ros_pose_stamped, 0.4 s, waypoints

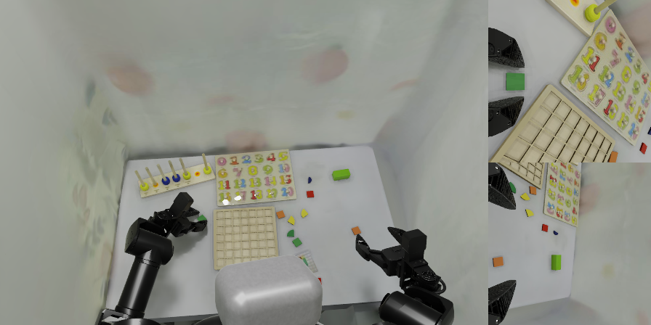R 379 -335 245, 79 22 -57, 26 -97 -2, 92. L 490 211 23, 45 -46 -76, -72 -69 -1, 40. Camera 3 19 1287, 50 3 -87, 3 -100 -1
right_pose: {position: {x: 0.3791, y: -0.3350, z: 0.2446}, orientation: {x: -0.879, y: -0.112, z: -0.459, w: 0.068}}
right_gripper: {position: 0.0924}
left_pose: {position: {x: 0.4898, y: 0.2113, z: 0.0234}, orientation: {x: 0.863, y: -0.370, z: 0.317, w: 0.133}}
left_gripper: {position: 0.0404}

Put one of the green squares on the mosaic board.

left_pose: {position: {x: 0.4893, y: 0.2129, z: 0.0057}, orientation: {x: 0.864, y: -0.368, z: 0.316, w: 0.134}}
